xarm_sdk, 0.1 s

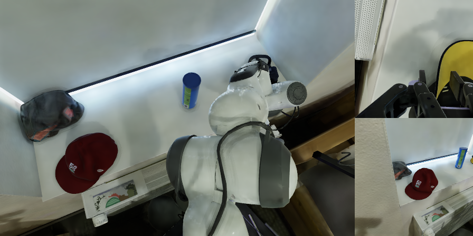R 347 -626 64, 33 -27 -90, 94 2 34, 37. Camera 229 -63 914, 29 -25 -92, -65 -76 0
arm.set_servo_cartesian([346.8, -626.4, 63.6, 159.4, 15.2, 85.8])
arm.set_gripper_position(357)

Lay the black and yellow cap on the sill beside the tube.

arm.set_servo_cartesian([350.7, -641.8, 51.3, 159.3, 17.3, 85.4])
arm.set_gripper_position(0)
